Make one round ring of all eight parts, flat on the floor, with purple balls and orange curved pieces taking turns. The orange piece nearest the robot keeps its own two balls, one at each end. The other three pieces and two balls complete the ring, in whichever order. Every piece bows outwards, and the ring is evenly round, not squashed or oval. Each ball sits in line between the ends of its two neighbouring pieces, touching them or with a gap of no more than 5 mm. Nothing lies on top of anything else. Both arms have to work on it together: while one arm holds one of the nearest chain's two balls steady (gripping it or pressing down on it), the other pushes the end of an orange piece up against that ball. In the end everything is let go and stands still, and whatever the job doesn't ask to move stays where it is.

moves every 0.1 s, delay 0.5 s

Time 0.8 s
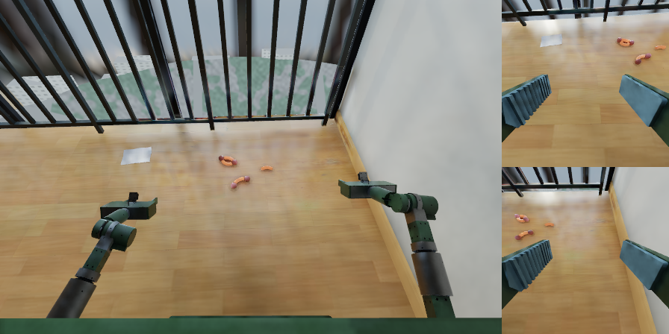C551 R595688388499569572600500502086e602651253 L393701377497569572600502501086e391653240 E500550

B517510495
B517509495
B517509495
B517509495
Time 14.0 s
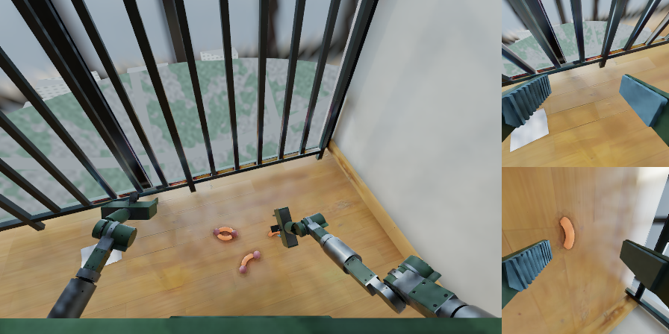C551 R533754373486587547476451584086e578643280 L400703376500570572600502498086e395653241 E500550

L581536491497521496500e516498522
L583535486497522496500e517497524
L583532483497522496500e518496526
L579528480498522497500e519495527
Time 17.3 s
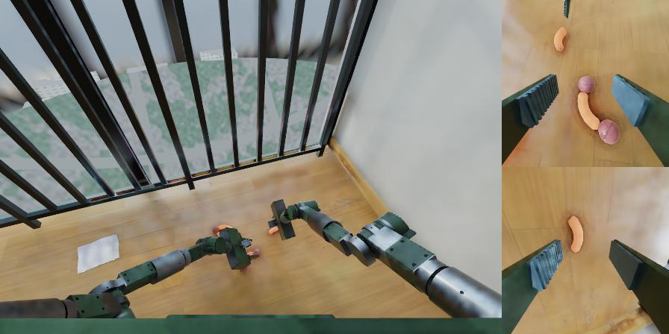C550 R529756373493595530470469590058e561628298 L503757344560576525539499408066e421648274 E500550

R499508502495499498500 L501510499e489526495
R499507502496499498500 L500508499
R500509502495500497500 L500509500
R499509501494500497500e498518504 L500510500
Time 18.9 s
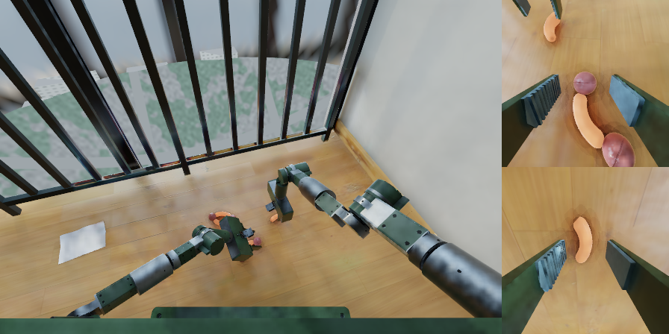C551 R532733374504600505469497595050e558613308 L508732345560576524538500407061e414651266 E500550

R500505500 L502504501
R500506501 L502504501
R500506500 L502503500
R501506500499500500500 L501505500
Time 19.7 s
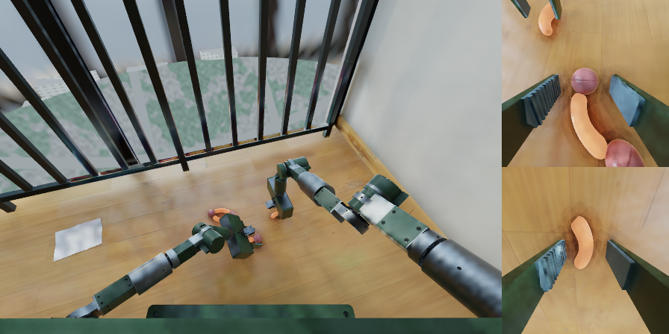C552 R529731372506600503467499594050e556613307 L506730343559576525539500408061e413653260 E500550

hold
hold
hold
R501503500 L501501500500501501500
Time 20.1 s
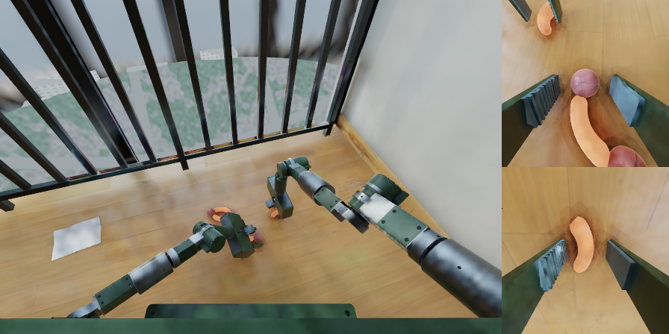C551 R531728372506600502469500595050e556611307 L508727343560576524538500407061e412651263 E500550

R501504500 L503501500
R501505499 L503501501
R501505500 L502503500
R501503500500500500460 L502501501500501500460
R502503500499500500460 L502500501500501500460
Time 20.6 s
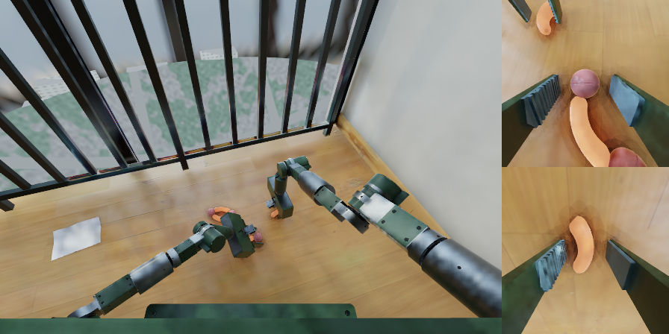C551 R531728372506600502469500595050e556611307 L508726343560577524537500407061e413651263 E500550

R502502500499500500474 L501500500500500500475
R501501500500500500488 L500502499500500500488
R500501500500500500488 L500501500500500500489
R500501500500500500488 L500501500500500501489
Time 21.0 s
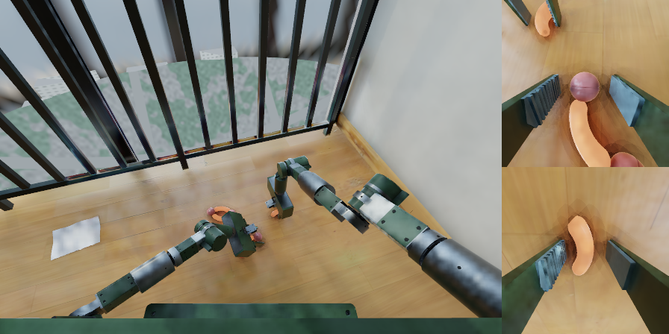C551 R531728372506600502468500595042e556611307 L509726344560577524537500407053e413651263 E500550

hold
hold
hold
R500493495500507500490
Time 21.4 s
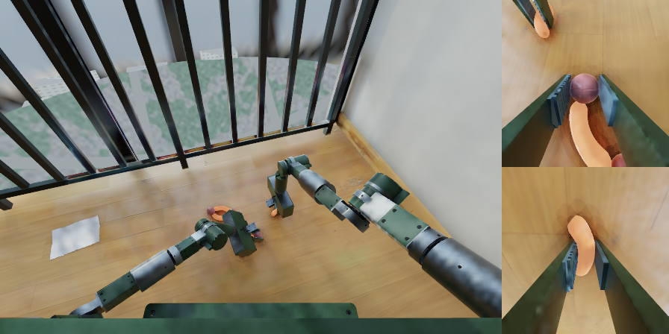C551 R527728373505600501467500594020e554610308 L506725345560577524538500407033e411651263 E500550

R501484490499513499490
R497483483499516499490e455463493
R499490481498517500490
R500493481499517500490
R500495478498518500490
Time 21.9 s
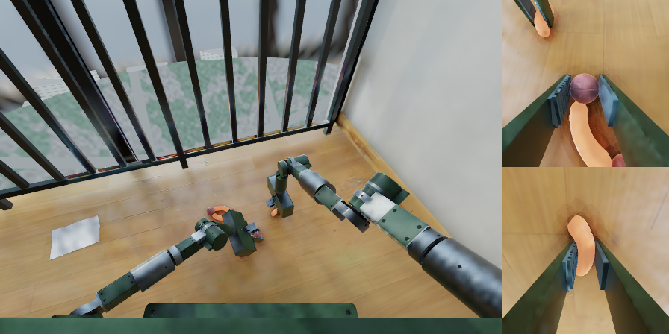C551 R529727373505600501472500596020e550606308 L506725345559577524538500407033e412651263 E500550

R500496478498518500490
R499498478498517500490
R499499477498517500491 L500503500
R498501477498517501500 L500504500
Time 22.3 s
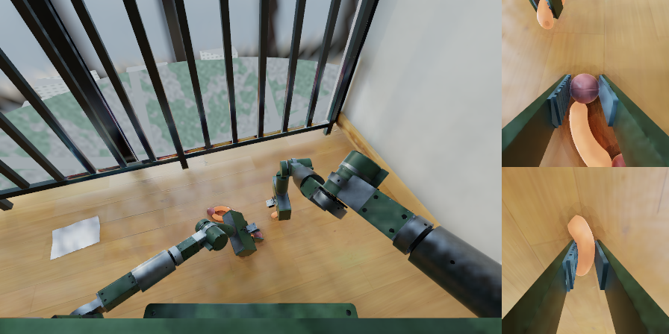C551 R528723366506600498493502600020e537594307 L506725345559577525538500408033e412650263 E500550

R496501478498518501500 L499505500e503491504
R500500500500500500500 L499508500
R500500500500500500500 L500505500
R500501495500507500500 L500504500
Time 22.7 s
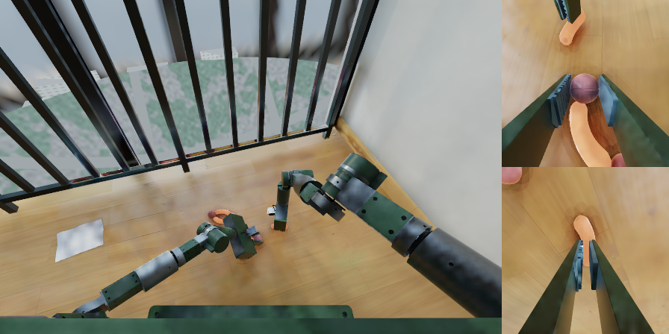C551 R527732357504600493525505597006e535597307 L505734345559577524538500407033e411652265 E500550

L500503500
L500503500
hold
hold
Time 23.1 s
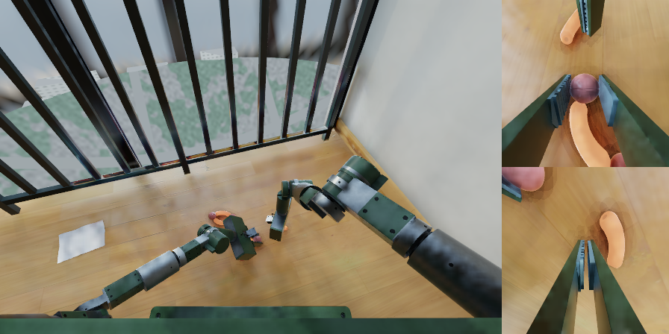C551 R524732354503600492537507593004e532594309 L502733347559577524537500407033e409648269 E500550

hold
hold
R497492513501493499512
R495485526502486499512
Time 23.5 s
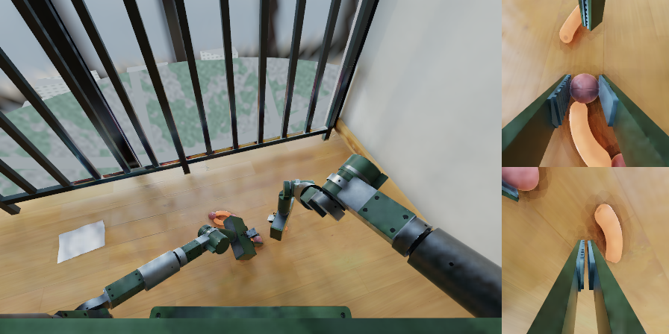C551 R524732353503600491539507592004e531593309 L502734348559577524537500407033e409648270 E500550

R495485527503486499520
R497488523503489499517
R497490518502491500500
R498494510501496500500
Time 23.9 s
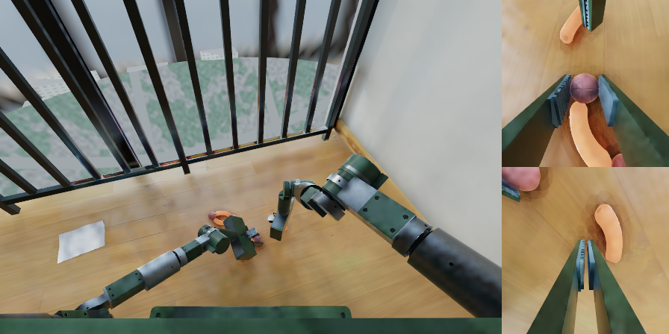C551 R523732354503600491537507592009e532593309 L502734348559577524537500407033e409648270 E500550

R499495508500497499516
R499494510501495500516e509500505
R500495508501495500500e507497506
R499495507500497500500
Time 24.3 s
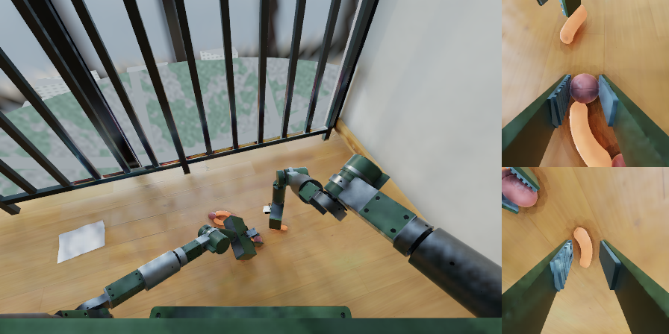C551 R520726365505600496518503598033e533594310 L502734348559577524537500407033e409648270 E500550

R499497506501498500500
R499497506501498500500
R499497504500498500500
R499497505500498500500
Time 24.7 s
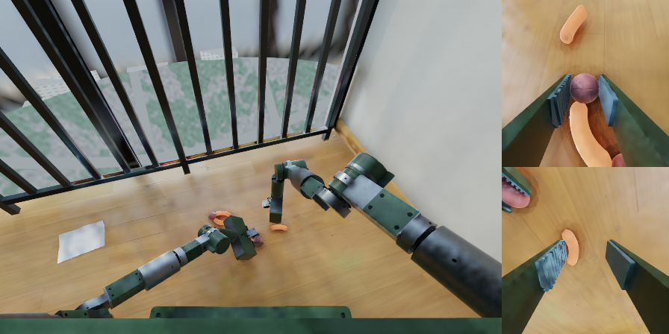C551 R520724369506600498512501599049e535595311 L502734348559577524537500407033e409648270 E500550

R500497504501498500500
R500498503501498500500
R501498503e505500503
hold
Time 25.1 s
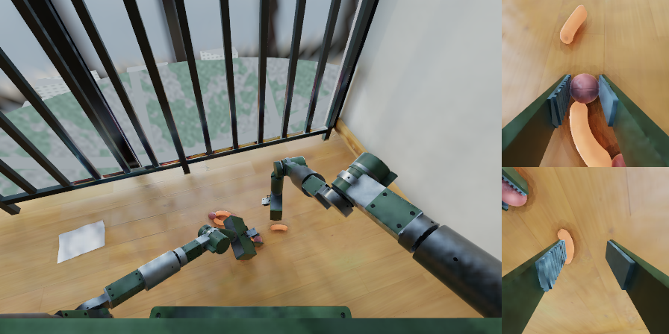C551 R519722372505600499508500600049e537595312 L502734348559577524537500407033e409648270 E500550

hold
hold
hold
R499499500e503503500
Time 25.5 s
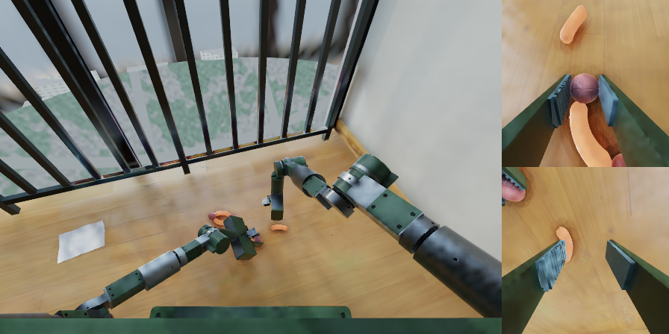C551 R519722371506600499505501600049e538596312 L502734348559577524537500407033e409648270 E500550

R497500501e506507499
R496502503499500501500e511515498
R495503503e516521497
R496504502499500502500e519525495
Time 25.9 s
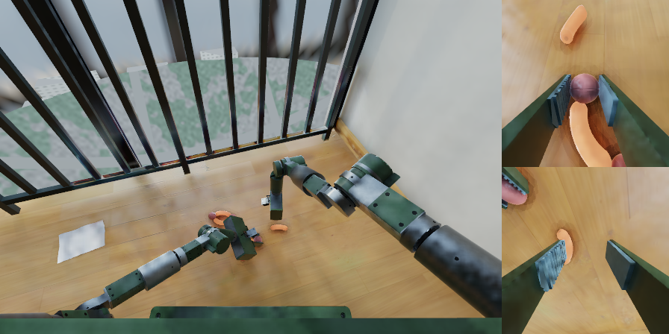C551 R519722372506600499505501600049e538596313 L502734348559577524537500407033e409648270 E500550

R498505499e522528493
R500504497500501501500e524532489
R503503494e522534485
R507504490e523531486
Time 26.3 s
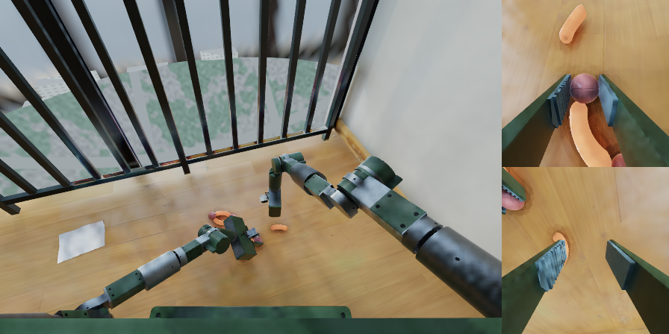C551 R517721374505600499505500600049e543600312 L502734348559577524537500407033e409648270 E500550

R510501488e527529486
R511499484500500498500e527528484
R511499483e523524483
R511498484501500499500e521521483
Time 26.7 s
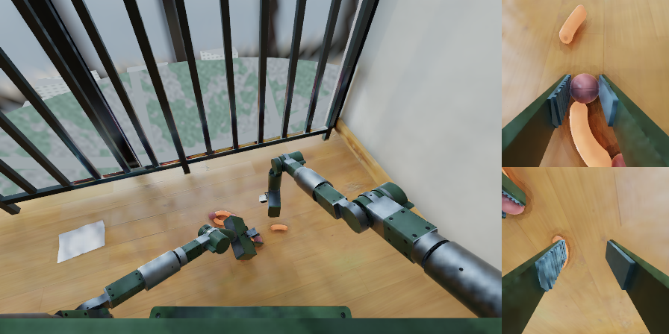C551 R517722373503600499506501600049e552612309 L502734348559577524537500407033e409648270 E500550

R510498485e518517485
R508498488500500498500e512511489
R506499493e506505494
R502499498e503502497
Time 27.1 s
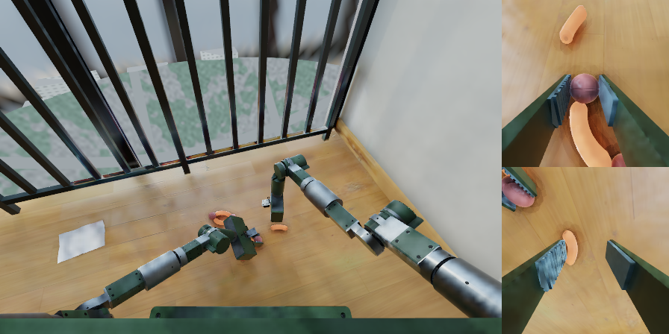C551 R519722368504600499506501600049e561623303 L502734348559577524537500407033e409648270 E500550

hold
hold
hold
hold
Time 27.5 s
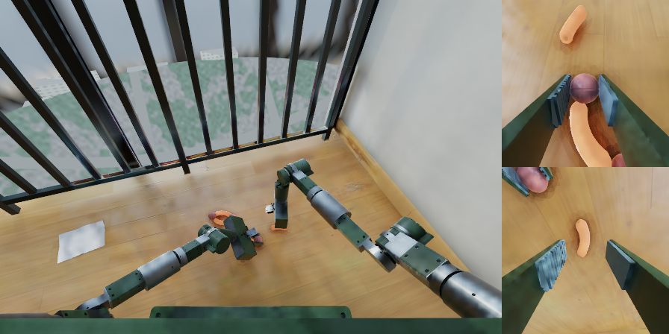C551 R523721362506600500506500600049e568630298 L502734348559577524537500407033e409648270 E500550

R500509499
R500519497
R500519496
R499516498
R499513499
R499506499
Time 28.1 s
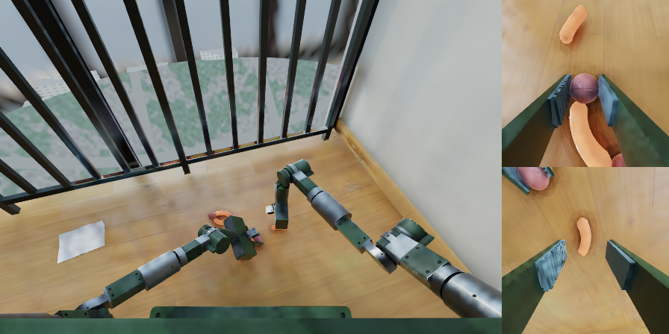C551 R524723362506600500506500600049e567631297 L502734348559577524537500407033e409648270 E500550

R499505500
R499507500501500501500
R499505500
R500505500
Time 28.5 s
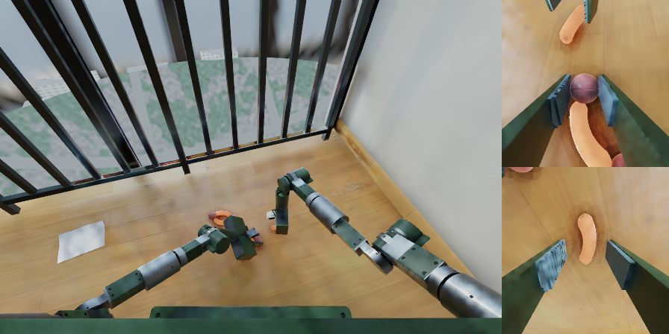C551 R525731360507600499506500600049e565631297 L502734348559577524537500407033e409648270 E500550

R500504500
R500504500
R499504500
R499504500
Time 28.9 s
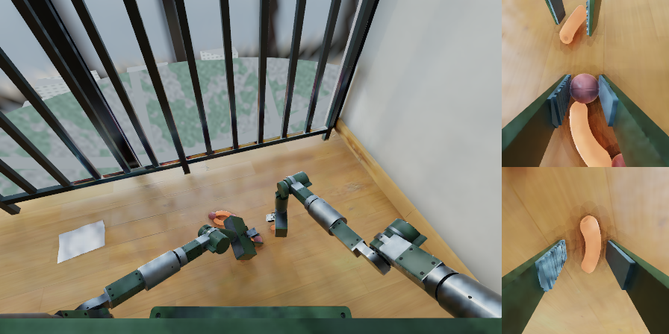C551 R523734361505600500506499600049e564630296 L502734348559577524537500407033e409648270 E500550

hold
hold
hold
hold
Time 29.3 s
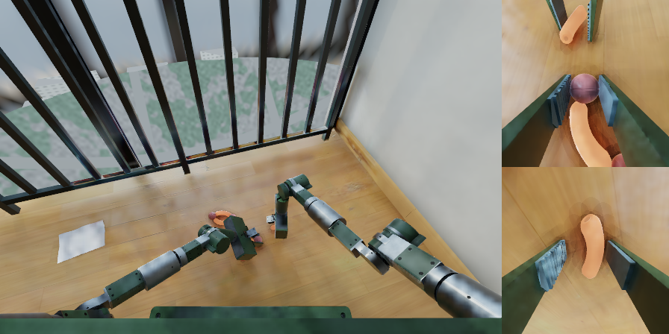C551 R524737360506600500506500600049e563630296 L502734348559577524537500407033e409648270 E500550

hold
R500499500500500500487
R501499499500500500487
R501498499500500500489
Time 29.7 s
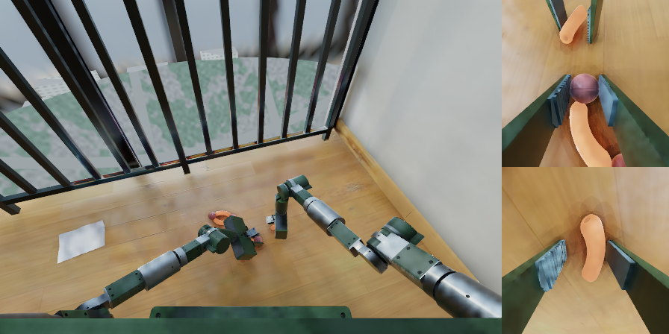C551 R524737360506600499506500600049e562630297 L502734348559577524537500407033e409648270 E500550

R501498499500500500493
R502498500500501500492
R502498500500501500493
R502499499500500500480
R501500499500500500481
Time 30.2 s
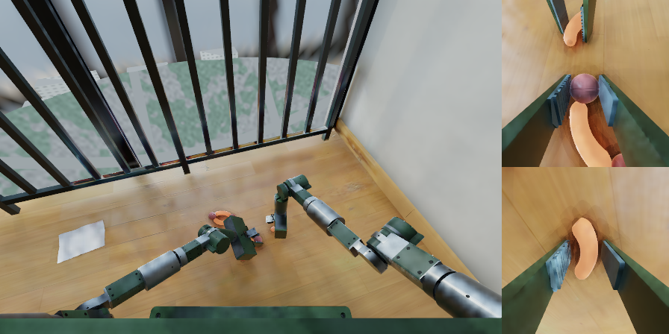C551 R523737360505600500506499600035e562630297 L502734348559577524537500407033e409648270 E500550

R500500500499500500488
R500499500499500500488
R500499500500500499488
hold
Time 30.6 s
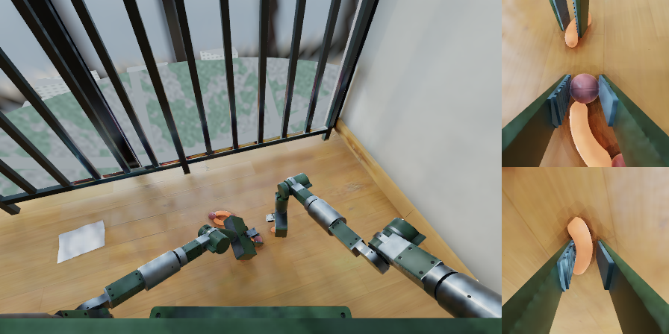C551 R524735361505600501507499600020e563630297 L502734348559577524537500407033e409648270 E500550

hold
hold
hold
R499499500500500500514
